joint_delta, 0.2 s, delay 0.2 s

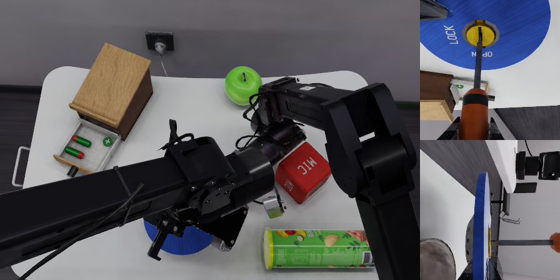R joints 24 146 98 -83 -68 140, 267 -16 97, -60 76 -25, -8 26 96, 8. L joints -60 108 87 -73 -27 51, 236 53 186, 30 28 -91, -89 42 -17, 20. Camera 7 0 865, 43 -2 -90, 0 -100 2

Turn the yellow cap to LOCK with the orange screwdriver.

R501498498501495502492 L500506491516500501480
